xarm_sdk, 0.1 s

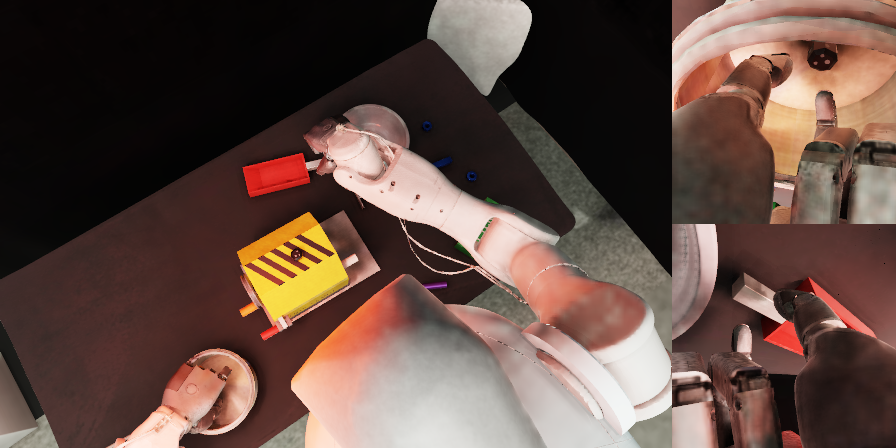R 554 -193 43, 2 4 -100, -89 45 0, 30, tips -53 -73 197, -50 -112 198, -28 -77 96, -8 -81 89, 10 -88 81. L 281 267 39, 0 0 -100, 72 -69 0, 30, tips -52 74 195, -51 112 195, -29 79 95, -10 81 92, 9 87 81. Camera 188 45 1038, 22 -17 -96, -61 -79 0
right.set_servo_cartesian([554.1, -192.8, 42.6, -179.9, 2.8, -116.9])
right.set_gripper_position(274)
right.move_thumb(-52.9, -73.3, 197.0)
right.move_index(-50.0, -111.9, 197.7)
right.move_middle(-28.1, -76.6, 96.2)
right.move_ring(-7.9, -81.0, 89.3)
right.move_little(9.6, -88.3, 80.6)
left.set_servo_cartesian([280.7, 266.5, 38.7, -180.0, -0.3, 46.3])
left.set_gripper_position(261)
left.move_thumb(-52.3, 73.8, 195.1)
left.move_index(-51.2, 111.6, 195.1)
left.move_middle(-28.7, 78.6, 95.1)
left.move_ring(-9.7, 80.8, 91.5)
left.move_little(8.7, 87.4, 81.5)

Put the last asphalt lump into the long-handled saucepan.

right.set_servo_cartesian([554.2, -192.6, 42.7, -179.9, 2.8, -117.0])
right.set_gripper_position(295)
right.move_thumb(-52.6, -73.9, 196.8)
right.move_index(-49.7, -111.1, 197.5)
left.set_servo_cartesian([280.5, 266.7, 38.6, -180.0, -0.4, 46.4])
left.set_gripper_position(283)
left.move_thumb(-52.1, 74.2, 195.0)
left.move_index(-51.1, 111.3, 194.9)
